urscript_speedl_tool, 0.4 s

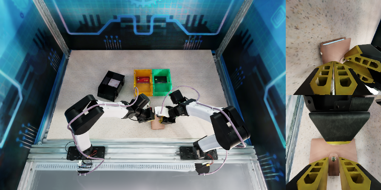R 109 910 362, -60 80 -2, -4 0 100, 20. L 65 913 367, 65 76 2, 76 -65 3, 0. Camera 942, 0 87 50, 100 -1 0

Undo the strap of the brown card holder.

speedl(in_tool([0.003, -0.005, -0.015, 0.00, 0.62, -0.01]), a=5) # right
rq_move(255) # right
speedl(in_tool([0.000, 0.000, 0.000, 0.00, -0.01, -0.02]), a=5) # left
rq_move(255) # left
